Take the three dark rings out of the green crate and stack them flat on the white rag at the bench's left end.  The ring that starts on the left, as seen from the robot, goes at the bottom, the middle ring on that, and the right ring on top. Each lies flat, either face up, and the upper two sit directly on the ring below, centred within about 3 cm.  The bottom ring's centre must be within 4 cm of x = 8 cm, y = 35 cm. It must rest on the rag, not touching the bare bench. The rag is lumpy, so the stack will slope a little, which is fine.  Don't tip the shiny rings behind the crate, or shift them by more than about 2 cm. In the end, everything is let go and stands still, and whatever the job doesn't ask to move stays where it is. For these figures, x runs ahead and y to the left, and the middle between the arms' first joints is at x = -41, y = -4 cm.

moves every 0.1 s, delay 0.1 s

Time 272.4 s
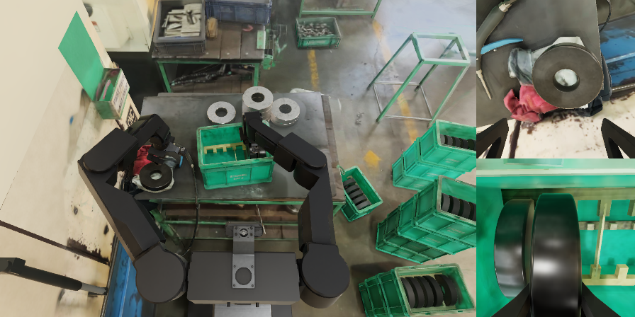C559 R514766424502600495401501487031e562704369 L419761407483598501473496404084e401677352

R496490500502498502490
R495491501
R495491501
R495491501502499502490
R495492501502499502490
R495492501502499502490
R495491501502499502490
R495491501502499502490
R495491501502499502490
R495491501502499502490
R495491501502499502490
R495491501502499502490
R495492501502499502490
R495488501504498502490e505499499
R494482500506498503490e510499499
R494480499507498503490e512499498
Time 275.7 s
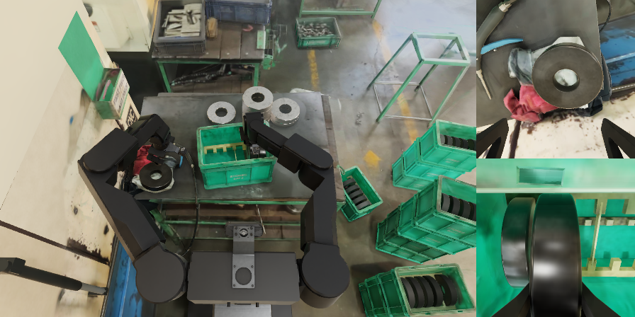C559 R514761423501600501401501486031e567704368 L419761407483598501473496404084e401677352

R497482501505499504490e510499498
R496487501503498502490
R494489501503498502490
R494489501503499503490
R494489501503499503490
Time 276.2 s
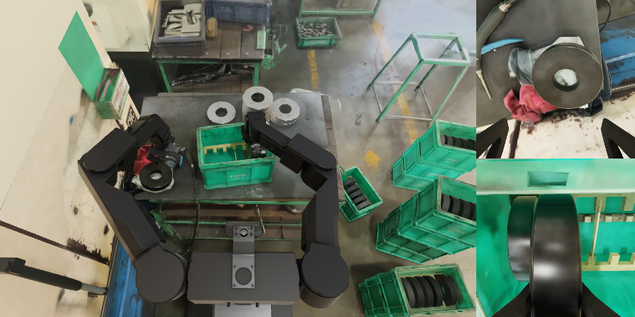C559 R515759423499600503401500487031e570704368 L419761407483598501473496404084e401677352

R493489501503498502490
R494489501503498502490
R494489501503498503490
R494489501503498503490
R494489501503499502490
R495489501503499502490
R494489501503498502490
R494489501503498502490
R494489501503499502490
R493486501503498504490e504499499
R489479500504497506490e507499499
R488476499505498507490e508500498
R490480499504498506490e506500499
R493486500503498504490
R496489501503499503490
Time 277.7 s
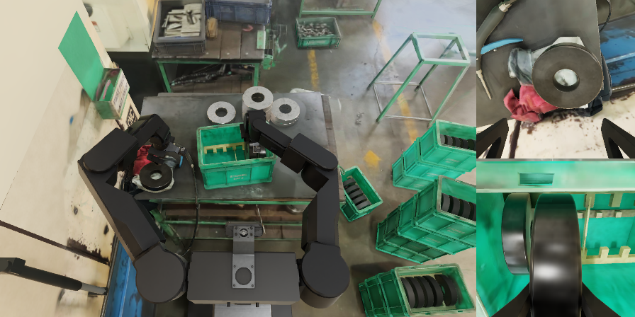C559 R513756422495600505401496486031e571704368 L419761407483598501473496404084e401677352

R496490501503499503490
R496490501503499503490
R495489501503498502490
R495489500502498502490
R495489500503499503490
R495489501503499503490
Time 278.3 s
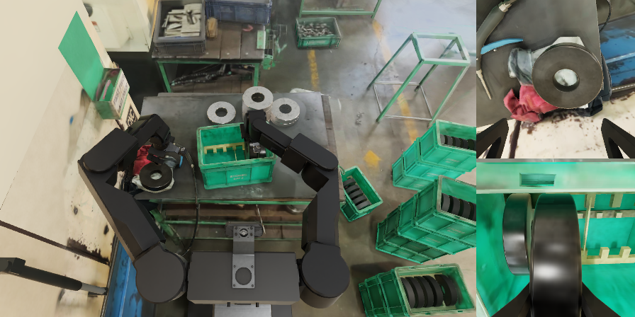C559 R514756422495600504401496487031e571704368 L419761407483598501473496404084e401677352

R495490501503498503490
R495490501503498503490
R495490501503499502490
R495490500502499503490
R495490501502498503490
R494485501502501505490e503500499
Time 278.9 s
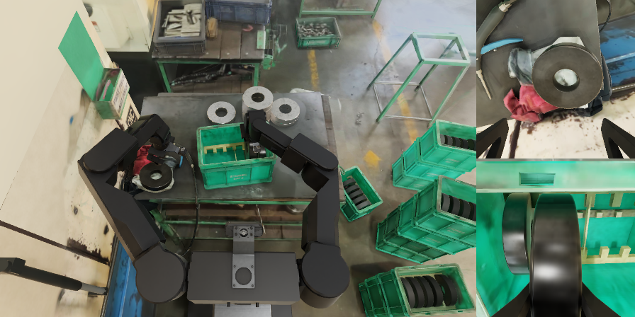C559 R513756422495600505401496486031e571704368 L419761407483598501473496404084e401677352

R493477502502505509490e505500499
R491474503502505511490e506500499
R492480502502502508490e505500499
R493486501503499505490
R495489500503499503490
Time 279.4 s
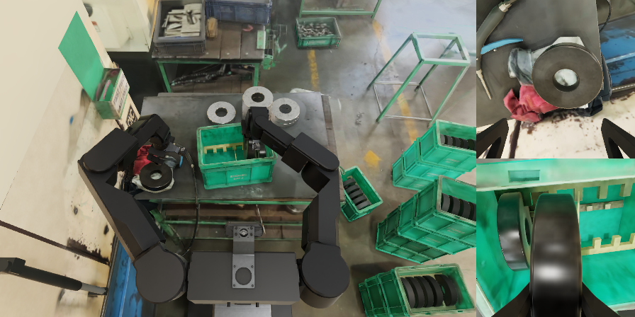C559 R513752423488599505401489493031e572704367 L419761407483598501473496404084e401677352

R494488500502499503490
R494488500502498503490
R494488500503498503490
R494489501503499503490
R494488501503498503490
